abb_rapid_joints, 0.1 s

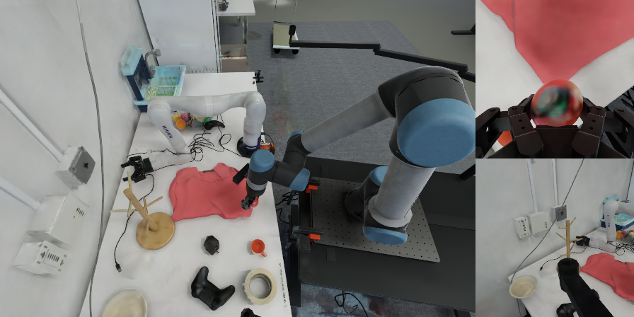R joints -201 -76 131 -148 -89 20, 464 -29 129, 6 1 -100, -66 -75 -5, 49. Camera 538 414 1010, -2 -61 -80, -100 3 0
MoveAbsJ [-201.2,-76.1,130.8,-147.9,-88.6,20.1], vmax, fine, tool0;
g_MoveTo 49.5;

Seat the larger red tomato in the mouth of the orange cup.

MoveAbsJ [-185.9,-71.1,129.4,-149.0,-89.8,30.5], vmax, fine, tool0;
g_MoveTo 10.6;
